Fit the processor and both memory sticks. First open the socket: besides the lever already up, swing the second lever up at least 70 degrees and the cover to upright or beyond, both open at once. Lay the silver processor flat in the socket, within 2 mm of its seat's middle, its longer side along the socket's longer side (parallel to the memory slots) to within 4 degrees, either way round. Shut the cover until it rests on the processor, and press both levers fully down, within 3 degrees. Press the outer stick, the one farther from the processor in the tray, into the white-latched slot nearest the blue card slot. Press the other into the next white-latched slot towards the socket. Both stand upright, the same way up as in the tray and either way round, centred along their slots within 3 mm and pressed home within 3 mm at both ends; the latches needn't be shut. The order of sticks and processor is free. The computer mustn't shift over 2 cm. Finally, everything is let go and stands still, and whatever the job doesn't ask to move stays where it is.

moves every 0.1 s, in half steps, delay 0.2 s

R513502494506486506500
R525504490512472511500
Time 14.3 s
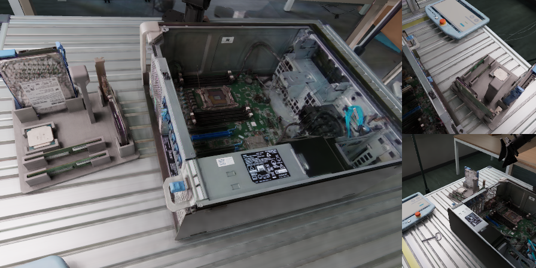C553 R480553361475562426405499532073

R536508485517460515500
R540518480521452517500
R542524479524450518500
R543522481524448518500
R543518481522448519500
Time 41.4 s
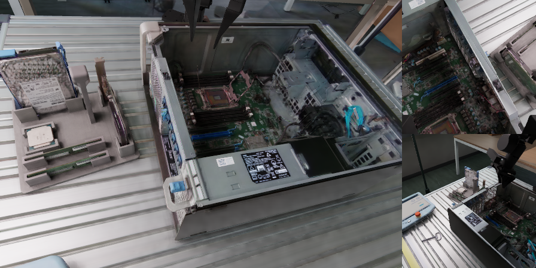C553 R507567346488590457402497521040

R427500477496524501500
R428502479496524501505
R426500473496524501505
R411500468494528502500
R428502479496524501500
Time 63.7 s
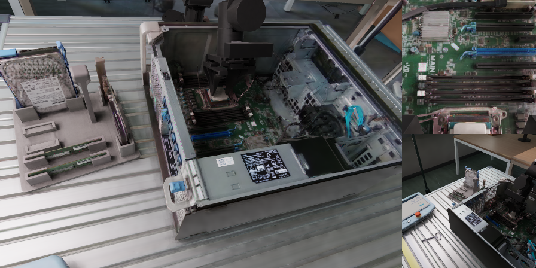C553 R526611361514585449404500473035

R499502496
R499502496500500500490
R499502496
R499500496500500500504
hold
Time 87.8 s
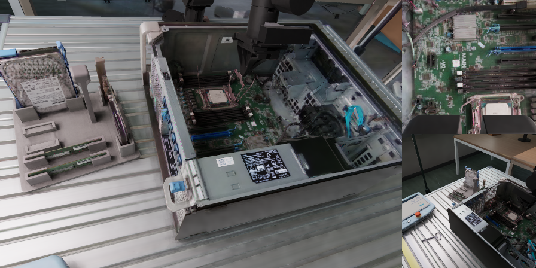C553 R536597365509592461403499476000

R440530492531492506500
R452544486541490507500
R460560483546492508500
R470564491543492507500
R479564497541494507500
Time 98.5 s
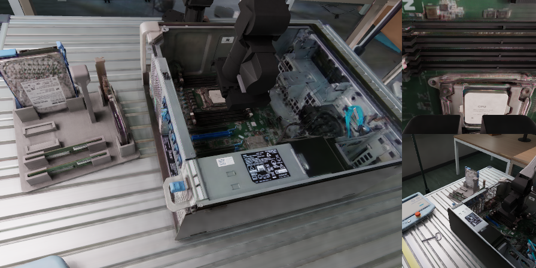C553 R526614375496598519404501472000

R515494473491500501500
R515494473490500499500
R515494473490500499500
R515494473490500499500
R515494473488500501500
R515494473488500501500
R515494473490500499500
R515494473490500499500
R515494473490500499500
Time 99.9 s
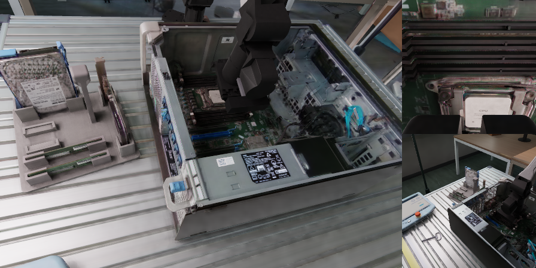C553 R526615375494598521404501472000

R518464466478500496500
R520436458466500492500
R521400442459504493500
R521368431455508494500
R516346420459514496500
R507340418462520501500
R501340415458524502500
R494348415455526504500
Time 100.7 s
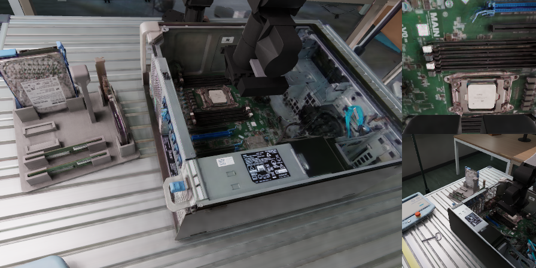C553 R529599367498600508403500476000

R471370418455530504514
R451388417454532507505
R431418426461536510505
R419438436467540512500
R431458455476534511507
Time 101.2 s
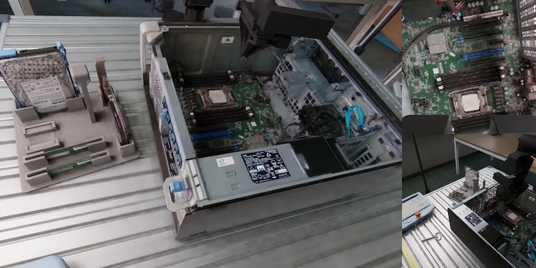C553 R528573351498598481400497492004

R427468460481532511506
R422472459481532511506
R412472451479534512500
R431472462482526512500
R431472462479526512500
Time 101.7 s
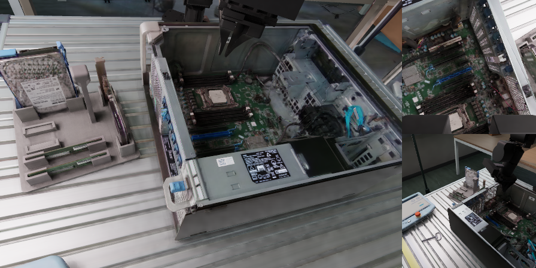C553 R515569342490596472401493513009

R427470460476526511500
R414468454473530511500
R402470455473534513508
R402472455473534513508
R413472460475532512500
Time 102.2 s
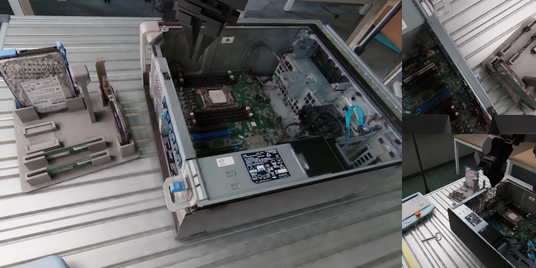C553 R502568334481592465405491530011

R416478460476532511500
R413480457475534512500
R414482459475534512500
R414490459476534511504
R414498459478536510500
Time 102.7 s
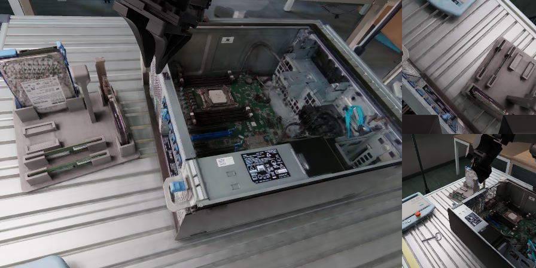C553 R486569325469585458413492548018

R417506459480536509500
R422514459481536511500
R423514458478536510500
R424516459478536510500
R442510479486528507500
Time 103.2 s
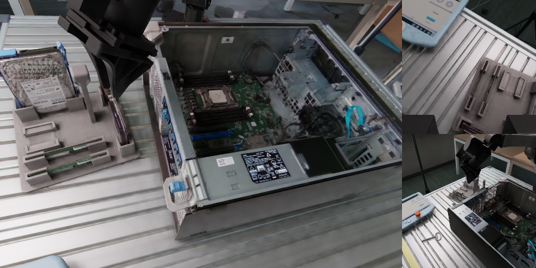C553 R472575315458579455424496565021

R446526484492530506500
R444536477490532507500
R437544467486536507500
R447524478488530508500
R448522484488526508500
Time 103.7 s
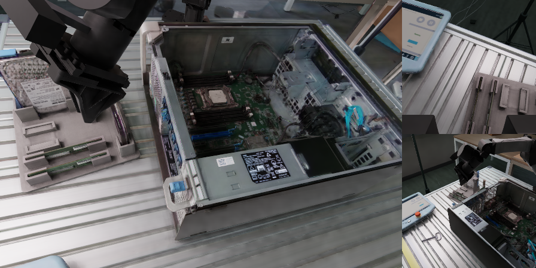C553 R463584308449574457436500576021

R448520477487524509500
R450528476487524509500
R458532487494522506500
R464530493496518505500
R468514492492514506500
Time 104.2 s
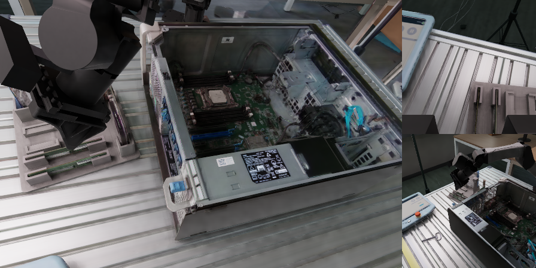C553 R456596304442572461446502584021

R469500490490512507500
R473504499494512506500
R476514504499512506500
R477518506501510504500
R478520507502510503500
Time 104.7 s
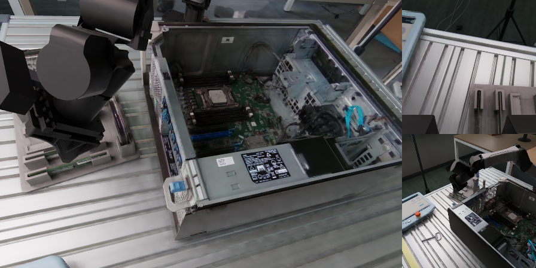C553 R454602302440571462450504586021

R478518507501510504500
R477514506501510504500
R479512505501508504500
R480506506501508504500
R479498505499508506500
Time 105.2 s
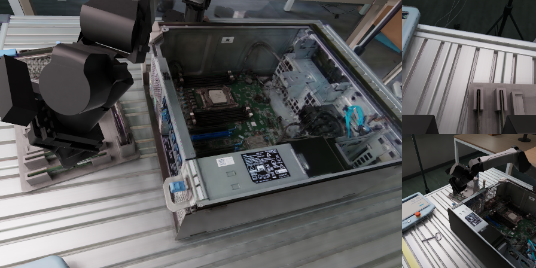C553 R453607302440571464451503587021

R481490503496508505500
R481488503496506505500
R482490505499506506500
R481488508499506506500
R483486507498506504500
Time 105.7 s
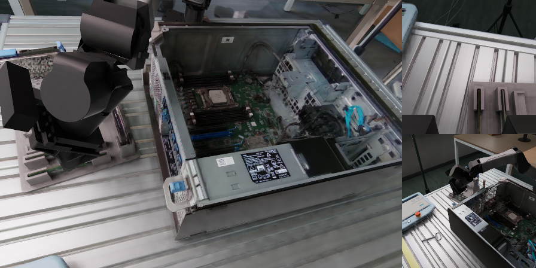C553 R453608301440571465452503588021

R488488503
R496488501
R501488497
R503490498
R503490498
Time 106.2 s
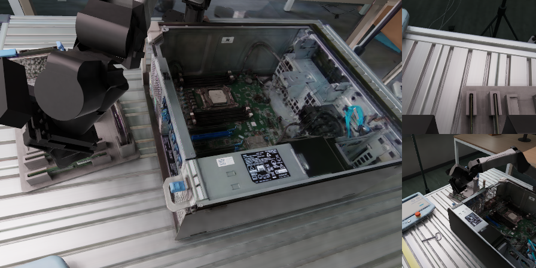C553 R450608303437570467455502589021

R503490498
R502488496
R502488496
R502488496
R502488496
R502488496
R502488496
R502488496
R502490496
R501490497
R501490497
R501490497
R501490497
R501492497
R501496497
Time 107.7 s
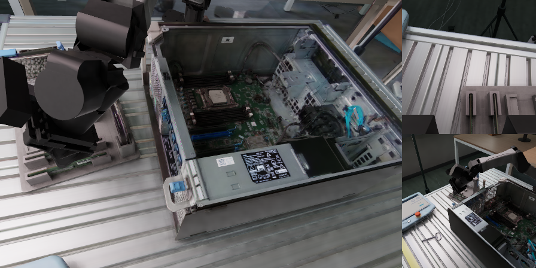C553 R450608303437570467455502589021

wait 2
R503510501503500501500
R507520503504498499500
R505524504
R506532506506498498500
R507538507511500498500
R508544512512500497500
R506548508511498498500
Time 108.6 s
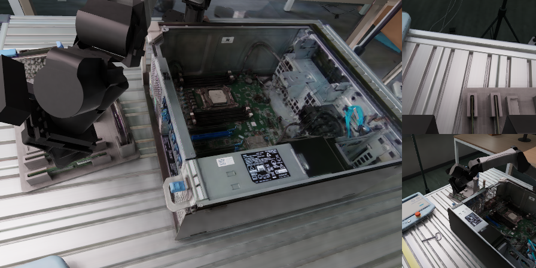C553 R450608302437570466455503589021

R506556506511498498500
R507562507512498497500
R507564510512498497500
R507564510512498497500
R507564510512498497500
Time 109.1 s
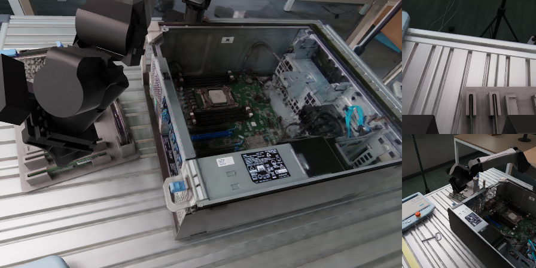C553 R450607303437570466455502589021

R508564512515498497500
R508566512515498497500
R508564512512498497500
R507556510512498497500
R506536508509500499500
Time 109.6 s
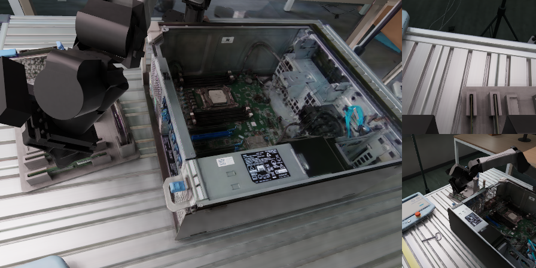C553 R450609303437571467455502589021

R505514504
hold
R500490500
R497490499
R496492501
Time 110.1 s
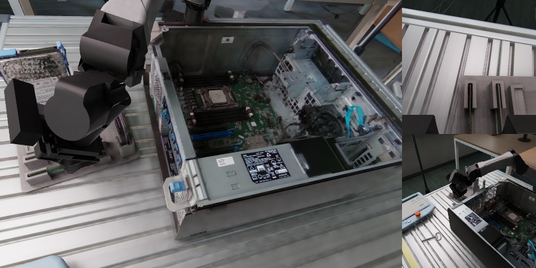C553 R452616304438573470454498589021

R496490501
R494490499
R496490498
R496490498
R496490498
R496492498
R498492497
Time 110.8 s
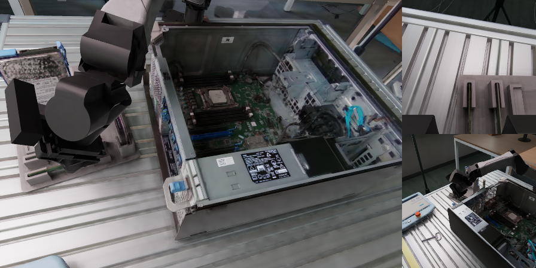C553 R452616304438573471454497589021

R498492497
R498492497
R498492497
R499492498
R499494498
R499494498
R499494498
R501494497499498498479
R502496499499500498479
R502498499499500498493
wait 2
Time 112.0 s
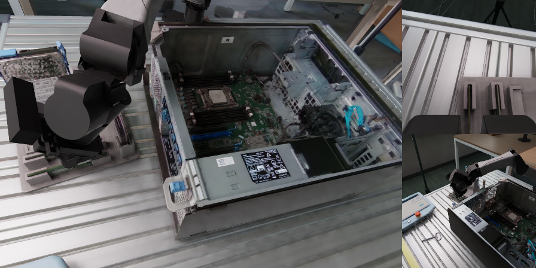C553 R451615304438573470455498589000

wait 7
R500484500498500501500
R500472500497500502500
R498458501495500503500
R498446501492500503500
R499434503491500504500
R499430503491500504500
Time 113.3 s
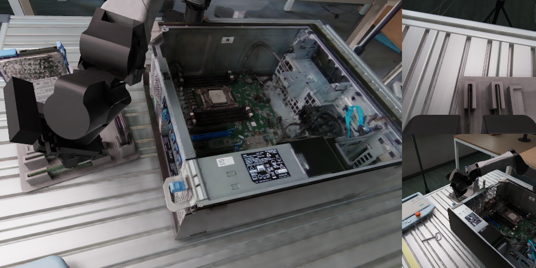C553 R452615304438573470454498589000

R501450504493500504500
R499472506
R499492510
R499504510
R499504510
